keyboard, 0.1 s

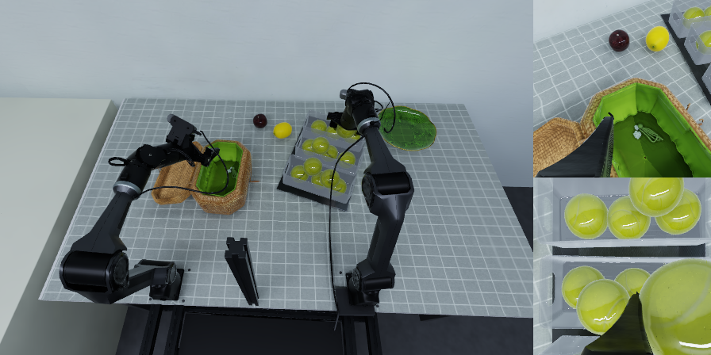R 269 741 643, 12 93 35, 93 2 -36, 62. L -197 667 522, 45 59 67, 83 0 -55, 91. Camera 934, -1 86 52, 100 1 0

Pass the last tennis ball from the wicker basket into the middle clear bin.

R> x32
